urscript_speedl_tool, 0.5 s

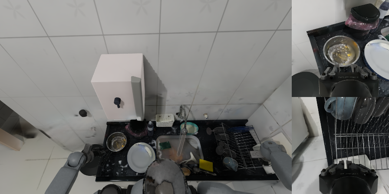R 779 1079 308, 37 92 10, 6 -13 99, 8. L -360 1128 422, 33 78 53, 90 -9 -43, 35. Camera 1305, -2 76 65, 100 3 0

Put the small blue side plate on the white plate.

speedl(in_tool([0.016, 0.216, -0.148, 0.18, -0.11, 0.00]), a=5) # right
rq_move(200) # right
speedl(in_tool([0.000, 0.000, 0.000, 0.00, 0.00, 0.00]), a=5) # left
rq_move(165) # left
